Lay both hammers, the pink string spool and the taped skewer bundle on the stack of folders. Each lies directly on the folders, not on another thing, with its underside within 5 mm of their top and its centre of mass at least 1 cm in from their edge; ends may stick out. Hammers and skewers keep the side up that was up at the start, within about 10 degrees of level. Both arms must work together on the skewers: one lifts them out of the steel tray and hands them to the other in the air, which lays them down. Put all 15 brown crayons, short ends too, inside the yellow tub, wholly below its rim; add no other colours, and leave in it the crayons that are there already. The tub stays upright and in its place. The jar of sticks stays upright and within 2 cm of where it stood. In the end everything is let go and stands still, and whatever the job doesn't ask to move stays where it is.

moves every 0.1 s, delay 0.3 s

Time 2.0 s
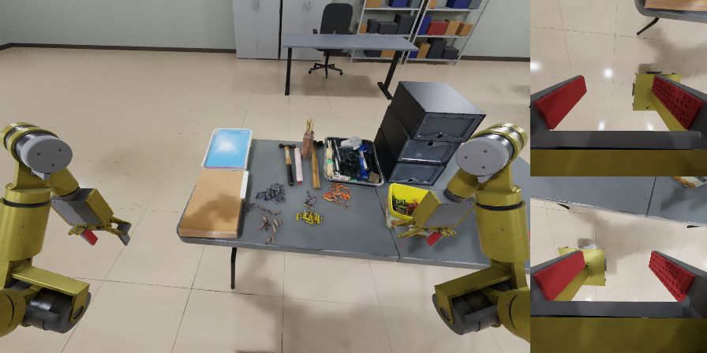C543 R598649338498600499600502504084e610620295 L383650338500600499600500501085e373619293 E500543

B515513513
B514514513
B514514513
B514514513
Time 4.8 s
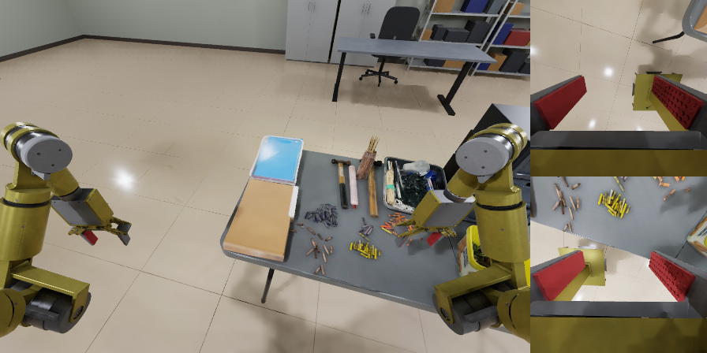C544 R604649335498600499600502504084e617620293 L390650335500600499600500501085e380619290 E500543

B515513513
B515513513
B514513513
B514513513
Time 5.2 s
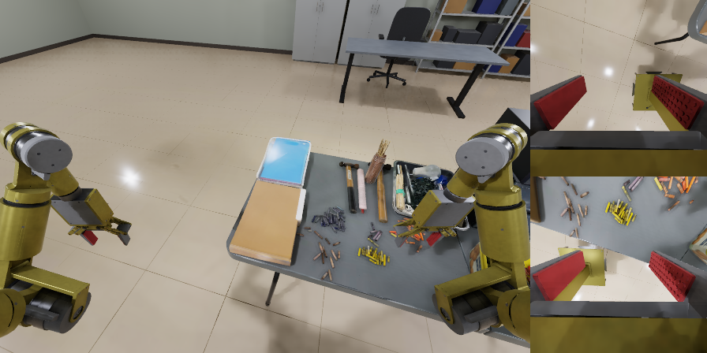C543 R603649337498600499600502504084e616620294 L388649337500600499600500501085e378619292 E500543

B514513513
B515513513
B515513513
B515513513
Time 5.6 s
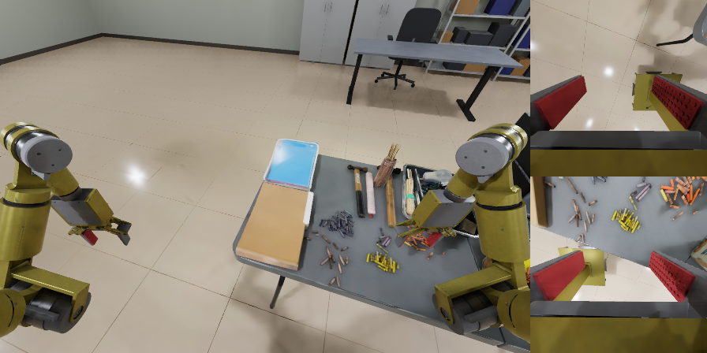C543 R609649337498600499600502503084e621620295 L395650339500600499600500500085e384619294 E500543

B514513513
B514513513
B514513514
B515513513
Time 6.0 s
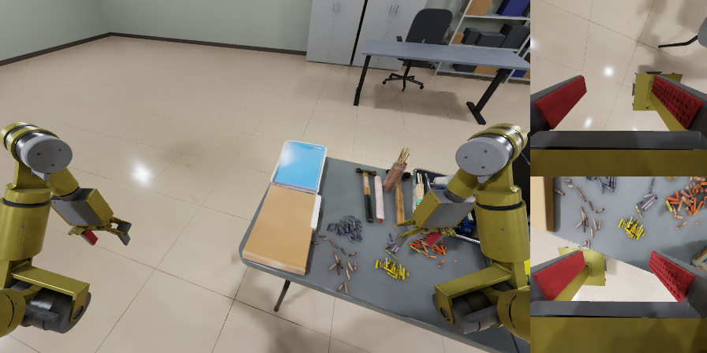C542 R604648338498600499600502503084e616619295 L389648339500600499600500500085e379618294 E500543

B511509510
B507506506
hold
hold
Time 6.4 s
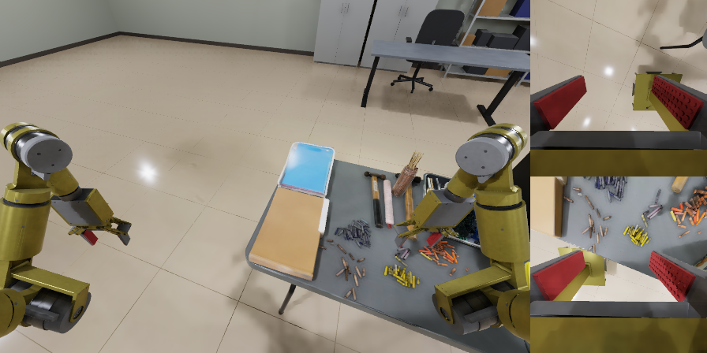C543 R602647340498600499600502503084e615618297 L388648342500600499600500500085e377618297 E500543

hold
hold
E322557
E322557
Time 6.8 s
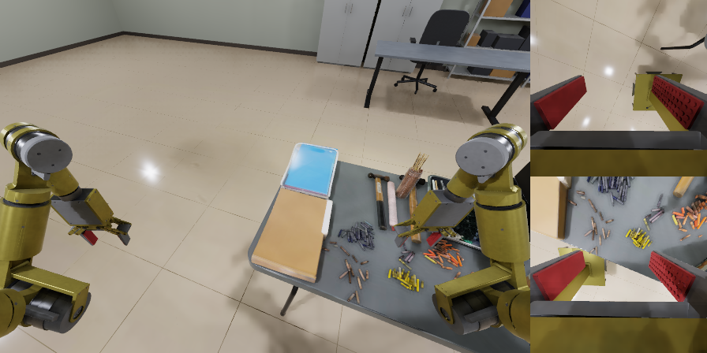C543 R603647339498600499600502503084e615618296 L388648342500600499600500500085e377618297 E497544

E366523
E437502
E485501
hold
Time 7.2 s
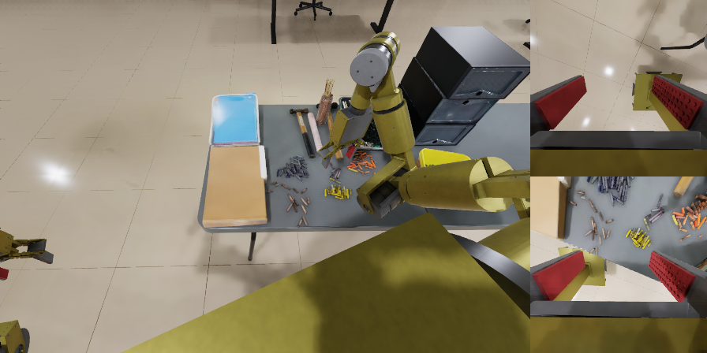C554 R554644368498600499591502541084e582615334 L356645287500600499592500539085e363614241 E477554

hold
R501499500500500500460
R500499500500500500460
R500500500500500500460
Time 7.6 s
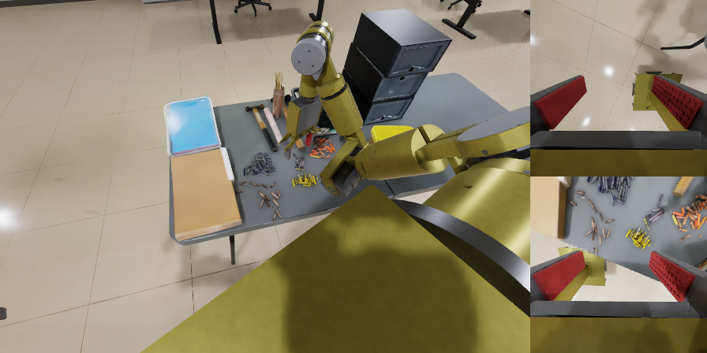C555 R525646376499600498580502560084e560618348 L348647255500600499582500557085e365617212 E465554

R500500500500500500470e507498504
R500500500500500500490e506498504
hold
hold
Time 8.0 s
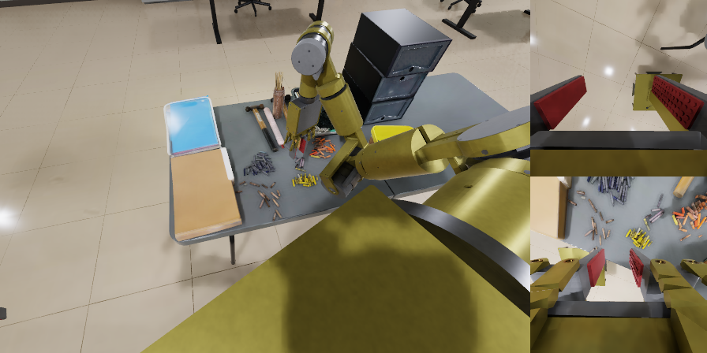C555 R525646376499600498580502559031e560617348 L348647255500600499582500557085e365617212 E465554

hold
R497502501e502499502
R488508504500497500500e503499503
R477517506500494500500e505498504
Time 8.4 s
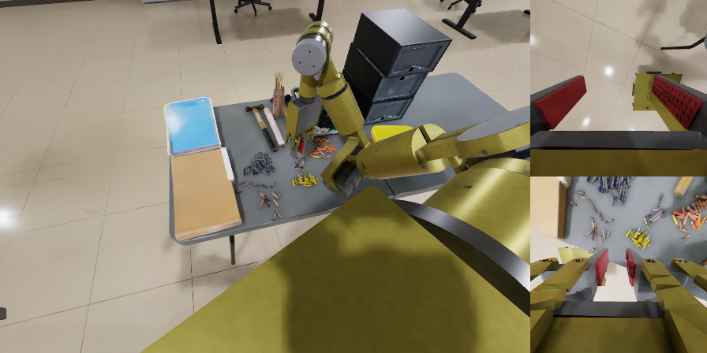C555 R525646376499600498580502559025e561617349 L348647255500600499582500557085e365617212 E465554

R470527507501492500500e507498505
R466537507501491500500e509498506
R467545506500491500500e510496507
R471552504500491499500e510496508
